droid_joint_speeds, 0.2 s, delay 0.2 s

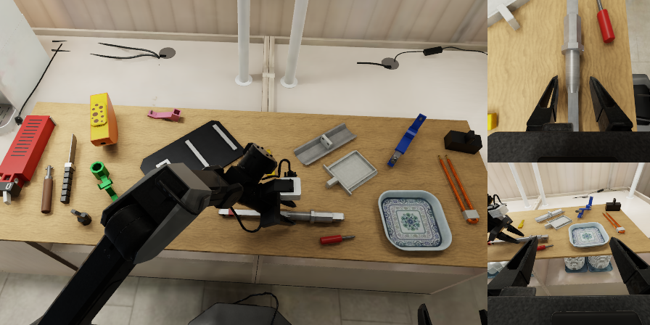R joints 1 2 1 3 1 3, 129 -328 219, 100 3 -5, 2 -99 -10, 91. L joints -41 149 -95 0 -37 35, 349 -95 62, 1 -73 -68, -100 -1 0, 39. Camera 40 -6 774, 53 4 -85, 7 -100 0

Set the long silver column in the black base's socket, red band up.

[0.00, 0.00, 0.00, 0.00, 0.00, 0.00, 0.00, -0.04, 0.08, -0.07, -0.02, 0.02, -0.04, 0.58]
